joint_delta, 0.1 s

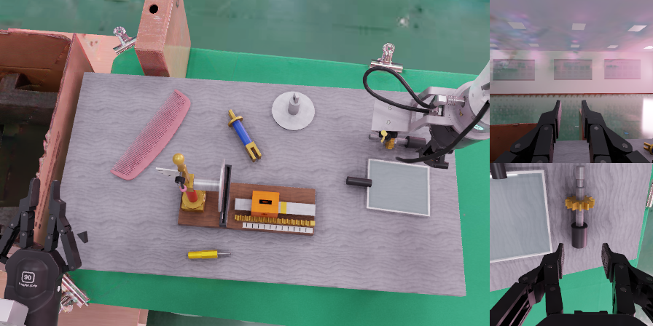R joints -51 73 46 45 -62 -62 24, 573 -277 230, 26 -8 -96, 96 -5 26, 42. L joints 170 -59 -130 -59 -53 88 107, 404 294 346, 94 -4 34, -4 -100 0, 24. Camera 232 3 990, 34 3 -94, 8 -100 0

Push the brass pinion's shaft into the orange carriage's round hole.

R485502502488500506495499
